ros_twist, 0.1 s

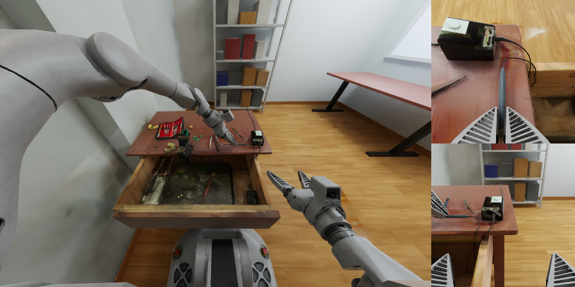R 346 -261 79, 93 -1 -36, -1 -100 0, 119. L 588 -87 34, -2 -62 -78, -100 4 0, 8. Base. Camera 54 24 513, 74 0 -67, 0 -100 -1

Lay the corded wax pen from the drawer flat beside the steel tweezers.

right_twist: {linear: {x: 0.000, y: 0.000, z: 0.000}, angular: {x: 0.00, y: 0.00, z: 0.00}}
right_gripper: {position: 0.119}
left_twist: {linear: {x: 0.000, y: 0.000, z: 0.000}, angular: {x: 0.00, y: 0.00, z: 0.00}}
left_gripper: {position: 0.000}
cmd_vel: {linear: {x: 0.000, y: 0.000}, angular: {z: 0.00}}
